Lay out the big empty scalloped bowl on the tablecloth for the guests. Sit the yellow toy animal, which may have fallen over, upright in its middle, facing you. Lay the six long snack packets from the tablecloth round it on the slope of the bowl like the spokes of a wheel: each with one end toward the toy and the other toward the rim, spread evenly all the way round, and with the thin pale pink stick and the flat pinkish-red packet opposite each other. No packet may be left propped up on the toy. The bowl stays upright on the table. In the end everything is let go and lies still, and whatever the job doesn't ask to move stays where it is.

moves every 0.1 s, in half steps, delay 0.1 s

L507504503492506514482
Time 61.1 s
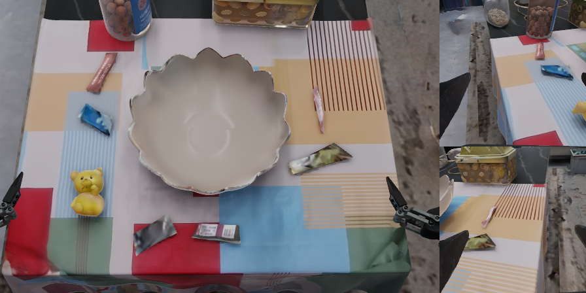C569 R580690316475529592597502526102e592696160 L410685316522525594597500477102e403698161

L511508506486510525482
L516504507486514531487e398428519
L516504507484516532500e388412523
L515510505482518532500
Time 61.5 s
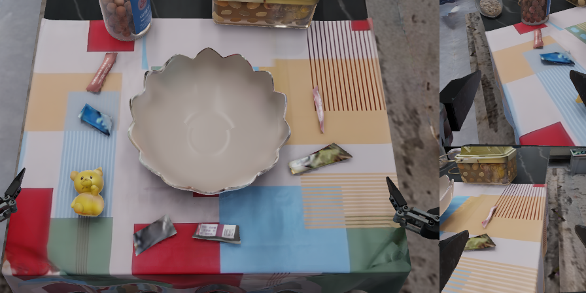C569 R580690316475529592597502526102e592696160 L413687317524537590594514469084e390689165

L513508506483518530500
L513508506485518527500e418406542
L511508506485520527500e421394545
L509512504485520529500
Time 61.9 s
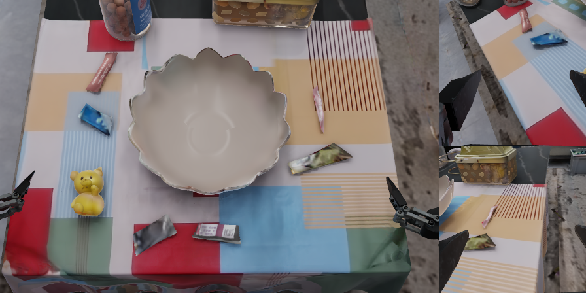C569 R580690316475529592597502526102e592696160 L417688318527552581584528454084e372672173

L507510507485520527500
L509510506484522525500
L509510506484524525500
L507510507486524525500
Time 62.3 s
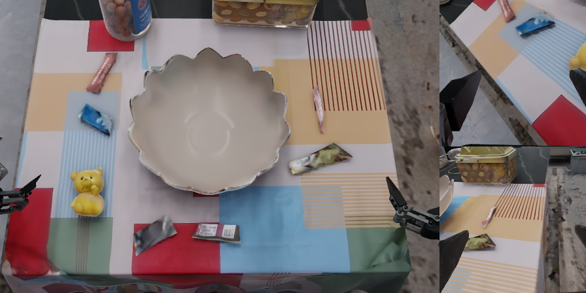C569 R580690316475529592597502526102e592696160 L420690319528566570568537437084e361653185

L507510507486524525500
L509508506486524523500
L509506506488526523500
L509506506488526521500
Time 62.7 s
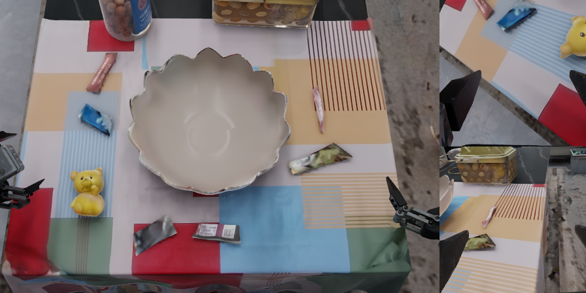C569 R580690316475529592597502526102e592696160 L423692320527577557548541422084e357642198

L511506506487526519500
L510506508488528521500
L510506508488528521500
L511504506489528518500
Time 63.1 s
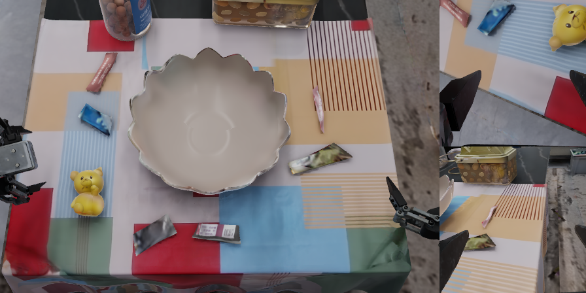C569 R580690316475529592597502526102e592696160 L426693320526586544524538411084e357634212

L511504506489528516500
L511506506489528516500
L509506506489530518500
L509506504489530516500
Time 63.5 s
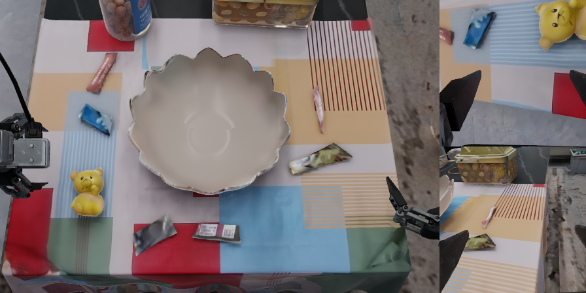C569 R580690316475529592597502526102e592696160 L429695321522592531499532405084e359628224

L509506504489530516500
L509506502489530516500
L511506502488530514500
L511506502488530514500
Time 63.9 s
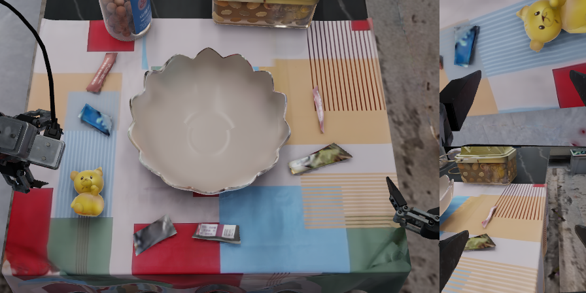C569 R580690316475529592597502526102e592696160 L432696320517597518473522406084e363621236

L511508502486530515500e534450553
L510510500486530513500e538446552
L504506501488530512500
L506506501486530513500
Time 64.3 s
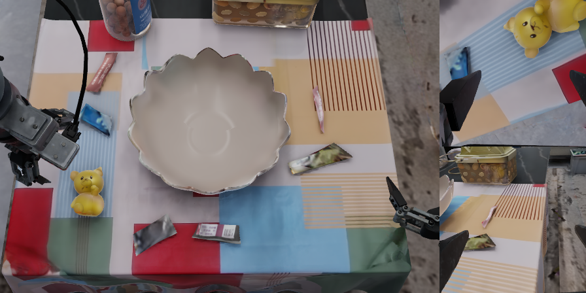C569 R580690316475529592597502526102e592696160 L435697320511599506450510414084e370612247

L510506500486530513500
L512510498486530511500e551452545
L512510498485532509500e557446542
L504506501486532511500
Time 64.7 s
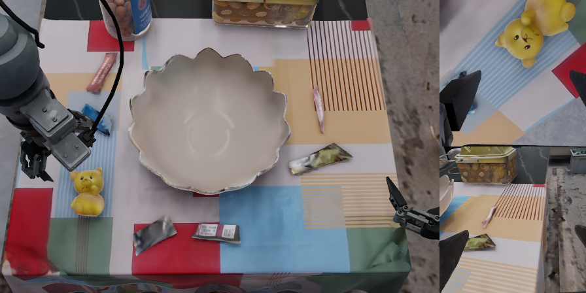C569 R580690316475529592597502526102e592696160 L438699319503600494431498428084e379605257

L506506501486530511500
L510508498485530509500e561466541
L514508497483530507500e566462538
L506504501485528509500
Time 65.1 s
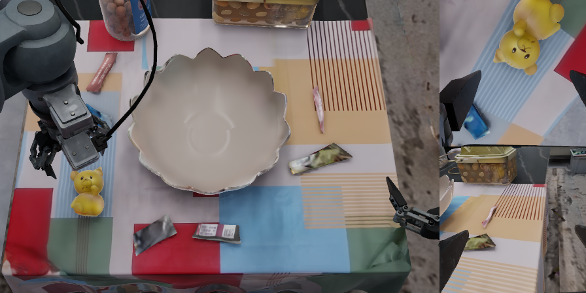C569 R580690316475529592597502526102e592696160 L441700318494598483416486448084e390599265

L506504501485526507500
L506506499489518504500e549476521
L508506500490518502500e557470520
L502502500487522505500
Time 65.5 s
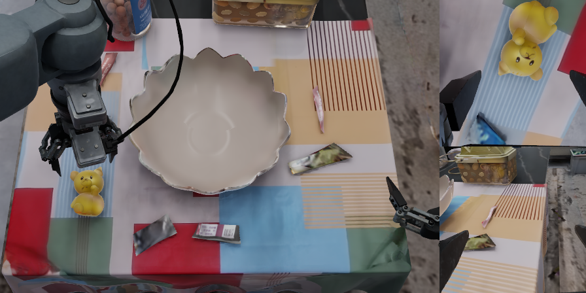C569 R580690316475529592597502526102e592696160 L443701317487596475409479466084e401595271

L502504502489518504500
L503504504496506503500e530488509
Le518484501
L494498503
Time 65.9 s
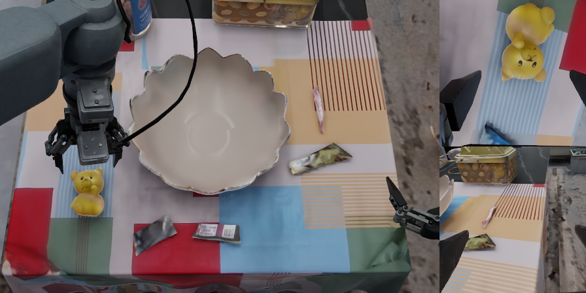C569 R580690316475529592597502526102e592696160 L444702317483594471406475476084e408593274

hold
hold
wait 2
L497514496
L494528491
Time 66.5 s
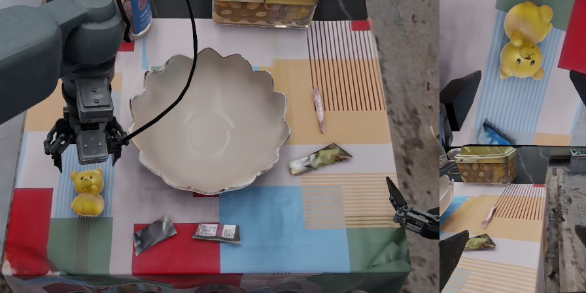C569 R580690316475529592597502526102e592696160 L444702317482594471406475475084e409592274

L493536485
L495536485e519490505
L498522490e527482501
L492514491
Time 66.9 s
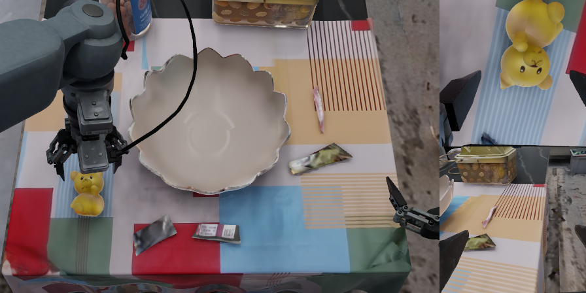C569 R580690316475529592597502526102e592696160 L443708315483594471406476475084e409593275

L495516493
L497516493
L497516493
L499516494e513496504
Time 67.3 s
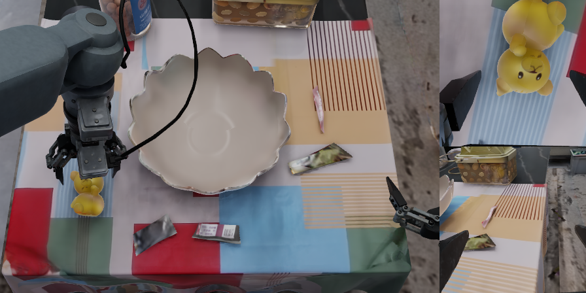C569 R580690316475529592597502526102e592696160 L442711315482594471406475475084e411592275

L499516492e513494504
L497512493
L497512494
L497510496
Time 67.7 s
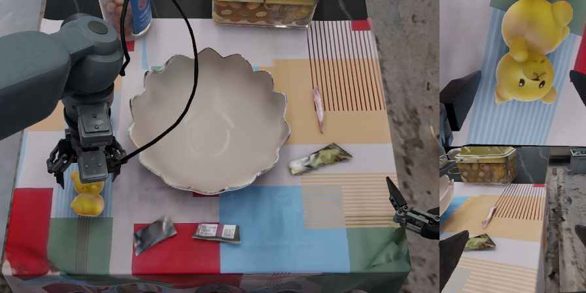C569 R580690316475529592597502526102e592696160 L442713314483594471406475475084e412592275

L499506496
L499504496
L500502498498500498460
L500502498498500498460
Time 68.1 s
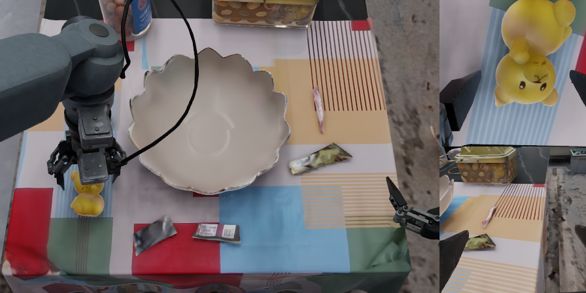C569 R580690316475529592597502526102e592696160 L442714313483594471406475476079e412592276

L498502498500500500460
L500502498500500500460
L500500498500500500460
L500500498500500500460
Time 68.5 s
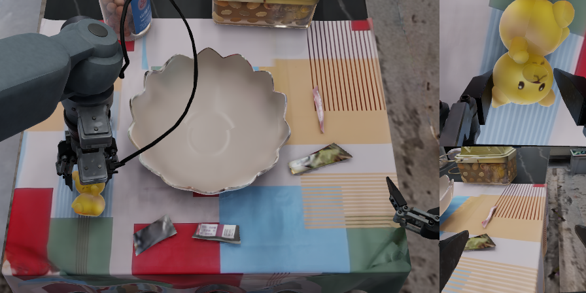C569 R580690316475529592597502526102e592696160 L442714313483594471406475476056e411592275

hold
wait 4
L501486504505504495490
L501470506512506490490
L505468507521510484490
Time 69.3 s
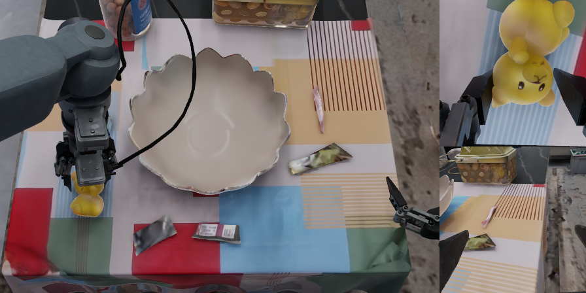C569 R580690316475529592597502526102e592696160 L441713313484595473405478476056e408592273

L510476508527514479490
L510480500526514477490
L510480500527514479490e406522432
L511478502527514479490e408534432
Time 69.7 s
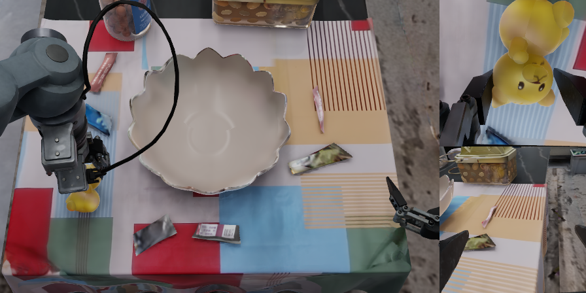C569 R580690316475529592597502526102e592696160 L441709315496600492402495482056e393590261

L515480503528514476490
L513478506529516480490
L513478504529516480490
L514478508529516480490
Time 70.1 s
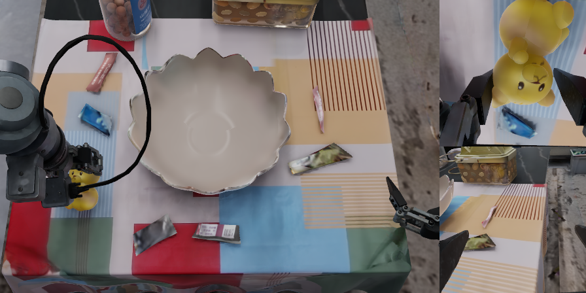C569 R580690316475529592597502526102e592696160 L442706317511599513401512494056e376599247

L511480506529514482490
L512482508529514482490
L514484510529514482490
L514484512532512484490e465560433
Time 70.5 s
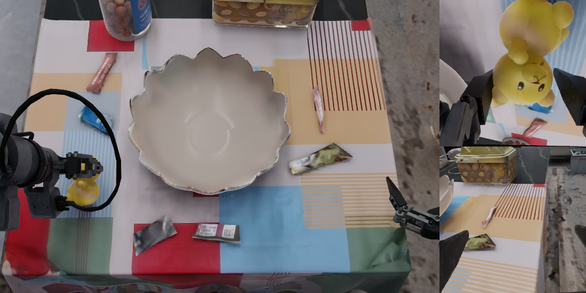C569 R580690316475529592597502526102e592696160 L443703319525591532403524509056e364612232

L514488510532512486490e471560434
L512492508532510486490
L512494508532510486490
L511500506530510486490
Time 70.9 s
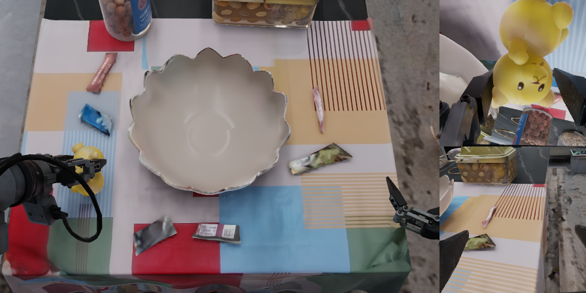C569 R580690316475529592597502526102e592696160 L446700322538578550407529524056e358625218

L511504506530508488490
L509506506532506488490
L511508504532506488490
L507512505531504490490
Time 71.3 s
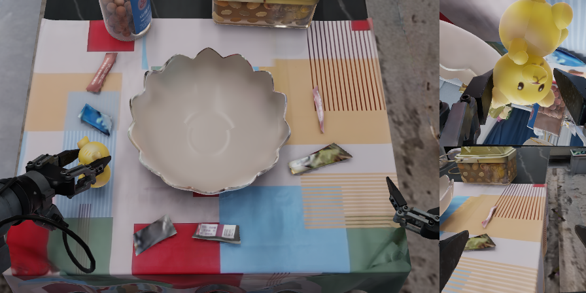C569 R580690316475529592597502526102e592696160 L448700324547559565412529538056e357637207

L505514503531504490490
L504518501517502493490
L499524504504498497490
L500516510504500501490
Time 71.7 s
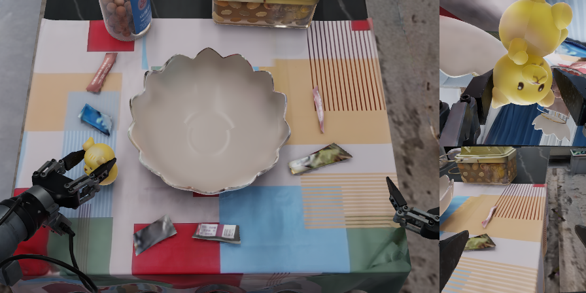C569 R580690316475529592597502526102e592696160 L450702325553544573415528545056e357641203

L500516508
L499514506
L497508505
L495504505
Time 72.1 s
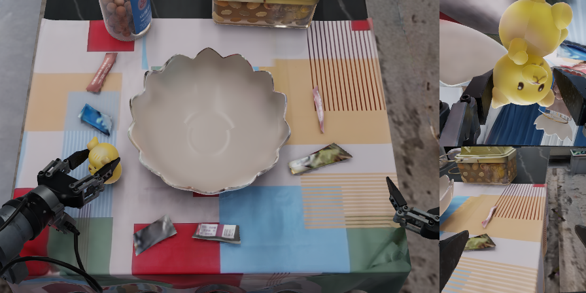C569 R580690316475529592597502526102e592696160 L451704326553542573415527546056e357637207

L495502505
L495502505
L494502503
L494502503
L496500503
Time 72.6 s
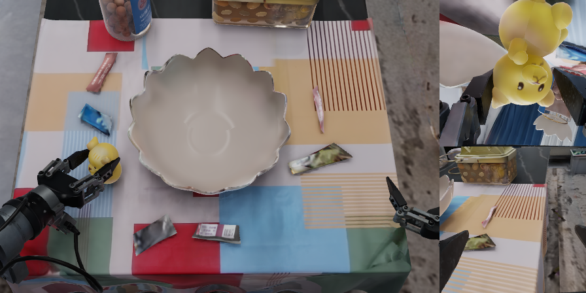C569 R580690316475529592597502526102e592696160 L451704326553543573415526546056e357637208

L496500503
hold
hold
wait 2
L500498500502500498530
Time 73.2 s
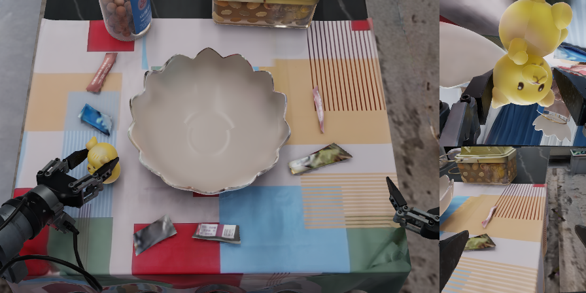C569 R580690316475529592597502526102e592696160 L450704326552543574415526545056e357637207

L500500500502500498530
L500502500500500500526
L500502498500500500509
hold
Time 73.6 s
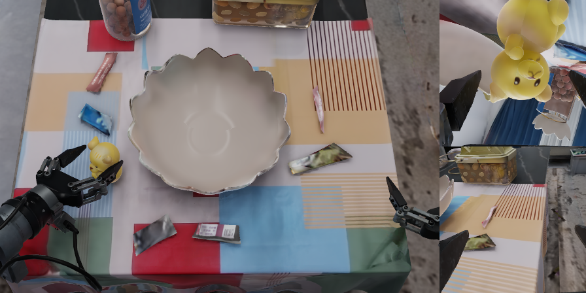C569 R580690316475529592597502526102e592696160 L450704327552542574415527545084e357637208

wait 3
L500502498487496505500
L500504498473492509500
L505488503473492509500
L505488503475492509500
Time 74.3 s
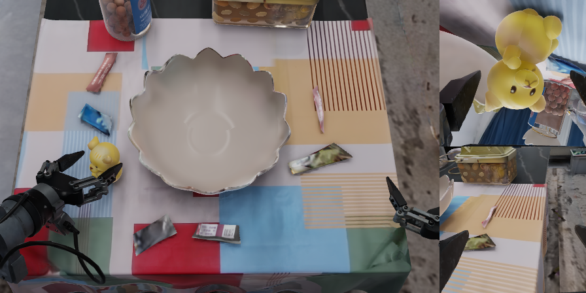C569 R580690316475529592597502526102e592696160 L449707326547554569412530537085e357634211

L503490504474492511500
L503492504474492511500
L501490506474492511500
L497494507472492511500
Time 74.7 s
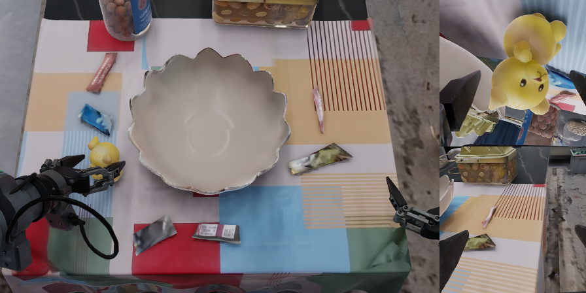C569 R580690316475529592597502526102e592696160 L450707324539572558408531524085e359624222

L498492509474492511500
L496494509474490511500
L496492509487494507500
L496490513
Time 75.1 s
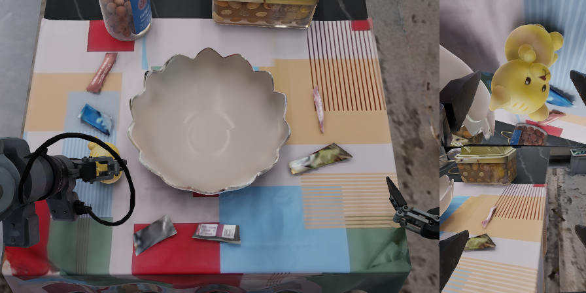C569 R580690316475529592597502526102e592696160 L450707324531584544405528512085e364612234

L499496504
L499496504
L498498502
L498498502
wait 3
L505498505500504502491
L510498508500508502491
L511500506498508500493
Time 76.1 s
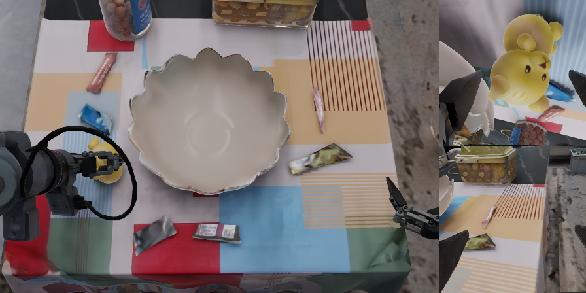C569 R580690316475529592597502526102e592696160 L450706326530584544405527514081e365611235

L504504501498504500460
L502502500500500500460
L504502497500500500460
L503504495498500500460
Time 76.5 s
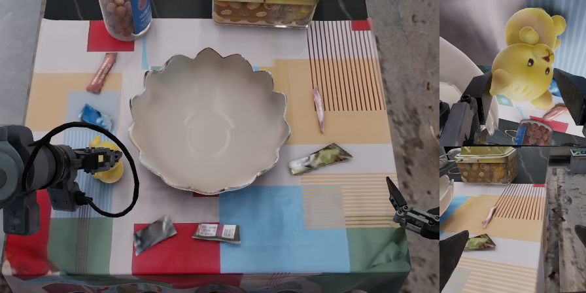C569 R580690316475529592597502526102e592696160 L451706327531584544405527515056e366610236

L501504496498500500460
L501504496500500500460
L499502496
L500502498
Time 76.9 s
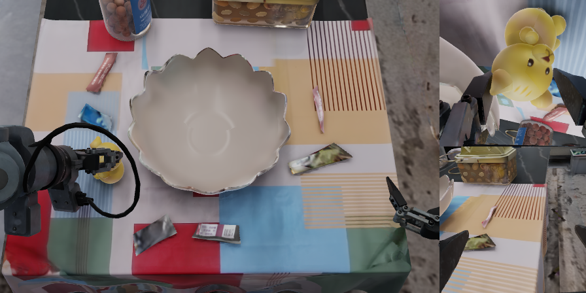C569 R580690316475529592597502526102e592696160 L451706326531584544405527515055e366610237

hold
hold
R487508517489502498460 L497472496496496501490
R473516531479504498460 L495442497494492501490
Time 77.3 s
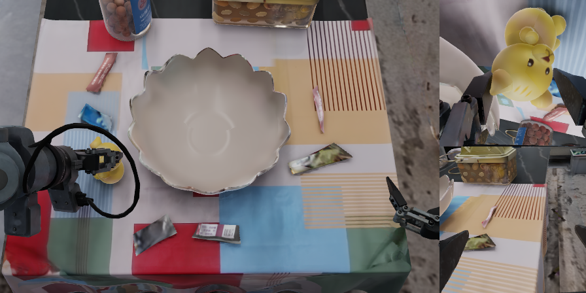C569 R580691316476531592597503525097e593695161 L451706326530585543405527514055e366609236

R472500526489498498460e568470536 L500446508
R475504519491498496472e579446528 L505442513500492500490
R480516522483502497484 L505434505494484501490
R472518524483500495492 L505418515501484504490
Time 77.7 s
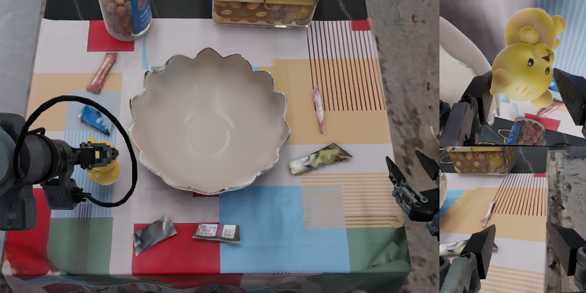C569 R576692322478540589597504522050e607689169 L451697324527588540404527506055e367605235

R474514525485500495500e586426567 L516422521501484504490
R474516525483502497500e582422578 L529426523500482502490
R479514526483502495500 L531430525500482502490
R479512526485502495500 L544452528503482504490
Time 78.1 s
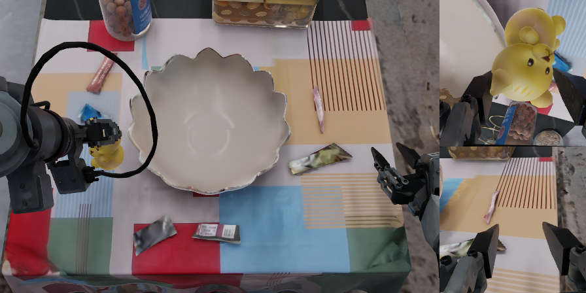C569 R571695327480552583598505520045e624674183 L455683326520589540403525493055e374595239

R477510529485502495500e554414592 L558470538505482503490
R477510529485502497500e559378595 L561482531503484504490
R485514527484502493500 L559500532505482503490
R483518528482504493500 L561512531506482501490
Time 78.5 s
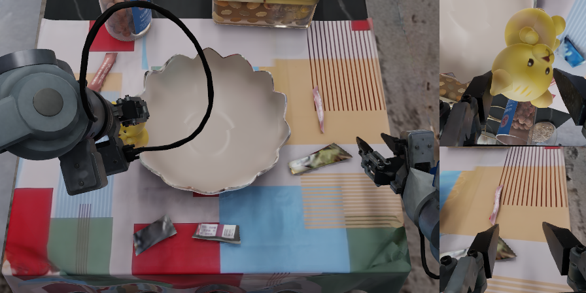C569 R565698332482561577598506518045e633659201 L465679332512589543405523480055e387585249

R485510529485504495500e488550576 L557520524502484502490
R470502534487502498500e485540582 L555528524504484501490
R476504535487502496500 L553538525506482501490
R479506530487502496500 L550544519506482501490
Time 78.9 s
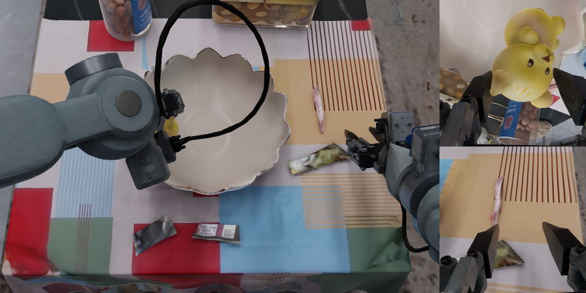C569 R562701337487571569599504514045e633659218 L476684337505588547408522468055e401582260

R480506532485504495500 L550542519506484501490
R480508532485504495500 L553544521508484499490
R480506532487504494500 L550544519508484499490
R484510532485504495500 L541540515506486499490
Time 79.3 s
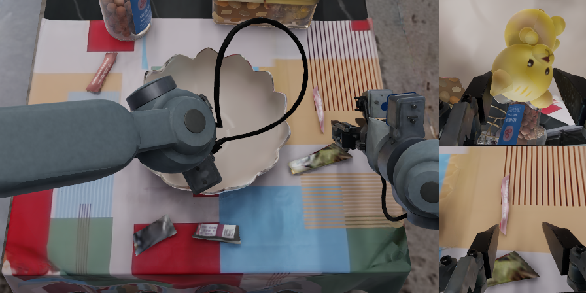C569 R557703342490579561599503511045e630656235 L486694340498586551413523457055e415584271

R481508530485504495500e478470569 L535530514504488499490
R489506529489504494500 L529524513504492499490
R492502522493502497500 L520514510504494497490
R493506516493502497500 L514510508
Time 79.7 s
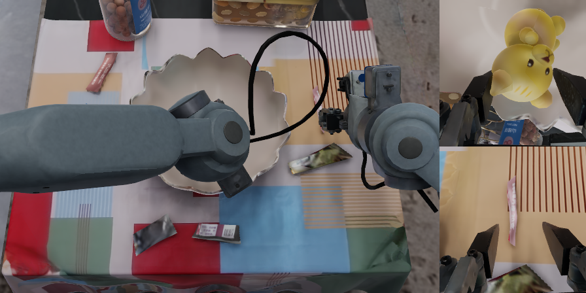C569 R553705347494584553600502509045e626652248 L492701342494585553416524451055e424588278

R493506516491504498500 L512506508
R490506514491502498500e486468533 L511506506
R496504513495502497500e489462529 L509504506e500518512
R496504513495502497500 L510502508e498520513
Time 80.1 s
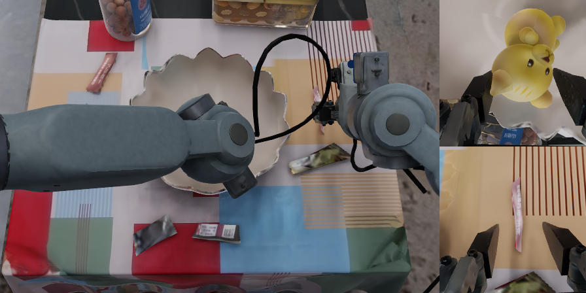C569 R551706350496587549600501507045e623649254 L493703342494585553417525450055e426590279

R490506512493502497500 L509504506502498500490
R494504513493502497500 L507502507
R497502507e494472513 L507500505
Re501472504 L505500503
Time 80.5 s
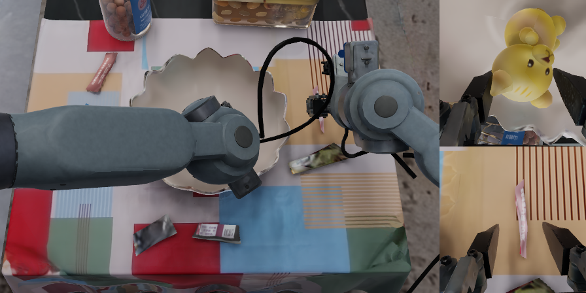C569 R549707352498589545600500506045e620646258 L494704343493584554417525450055e426593281

R504500501
hold
hold
hold
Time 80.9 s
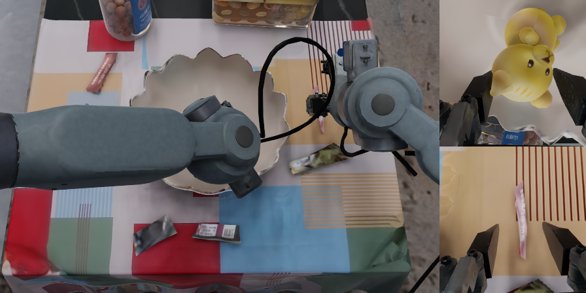C569 R550707352498589545600499506045e620643259 L494704343493584554417525450055e426593281

R503512504 L502498502500500500533
R501526508 L500498500500500500533
R503534506500502500500 L500498500500500500529
R501532504e497486507 L500498500502500500511
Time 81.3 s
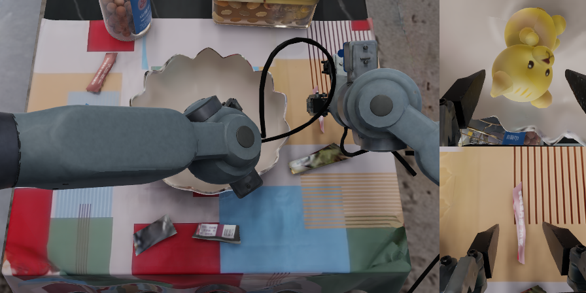C569 R550710353498589546600499505045e620643259 L495705343493584554417525450081e426593281

R499528504e497478507 L491470496e478494490
R503520506500502498500 L484442491e465478476
R503516504 L469436510500508502500
R501514504 L456448527499516504500
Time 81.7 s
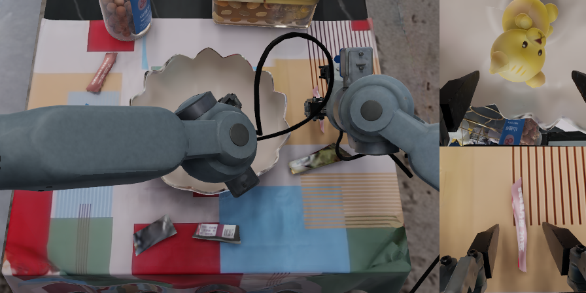C569 R550715354499589545600499504045e620641260 L493698343494584554416525452087e422591279

R500514502e497482505 L447460534499514506500
R498508500e497474507 L445470541501518508500
L441476546501522508500
L443480543501518506500
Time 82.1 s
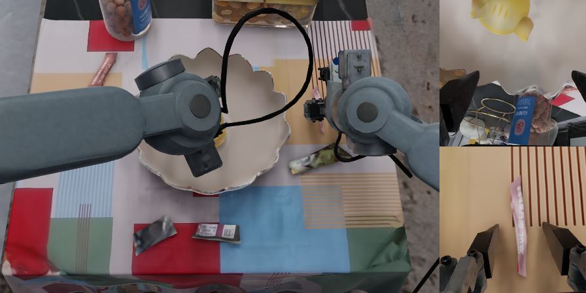C569 R551717355499589545600499504045e619639261 L484691349498584554409520465087e413587273

R498502500500500500460 L443482543503520504485
R498502500500500500460e497478505 L439486544503524504485
R498500500500500500467e497472505 L438490538503520504489
R502498500500500498486 L440496538502520502486
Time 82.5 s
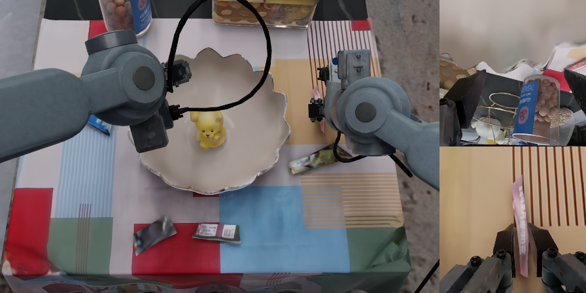C569 R550717355499589545600499504012e619637261 L473688357505584554403517482074e403588268

R500500500500500500491 L436504539504522501488
R500500500500500500491 L435508535504518501492
R500500500500500500491 L440520528503518504494
Re496470503 L440530530505522505500
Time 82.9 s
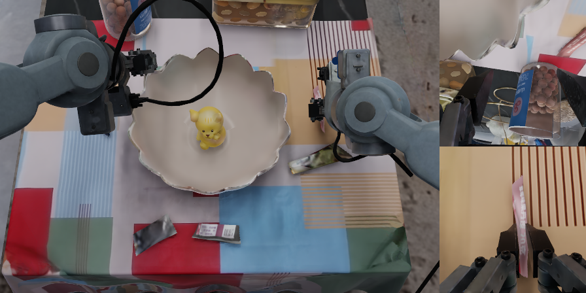C569 R550717355499589545600499504010e619636261 L462689364513582555401516499062e394591264

Re496468503 L442536525503520506500
R504498501 L444544519503518507500
L451546519505518507500
L454548513501516508500
